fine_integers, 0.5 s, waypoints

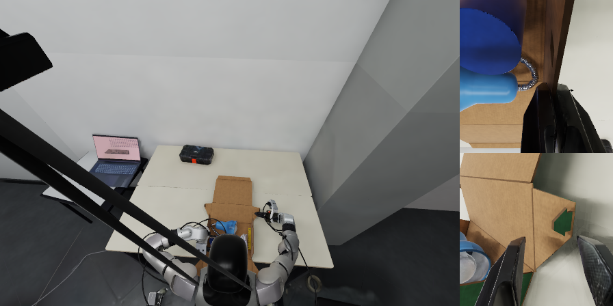R 379 -163 42, 40 72 -56, 30 -69 -66, 43. L 241 124 90, 35 0 -94, 3 100 1, 2. Camera -79 -15 1034, 69 4 -72, 5 -100 0
37917,-16333,4180,-22407,-1503,-6432,4310,24080,12357,8972,503,27836,98,239

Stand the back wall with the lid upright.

38073,-14748,3831,-22592,-1453,-6554,3030,24061,12381,8976,480,27842,119,0
